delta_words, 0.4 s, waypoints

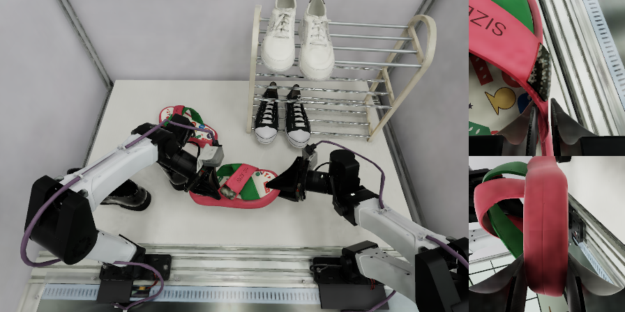R 102 693 312, -91 27 30, 25 96 -12, 28. L -47 680 287, 83 42 -37, -28 -26 -92, 8. Camera 861, 0 86 51, 100 1 0

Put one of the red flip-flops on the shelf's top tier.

R up 1 away 6 cw 2 close 28 L down 1 tipaway 0 close 8
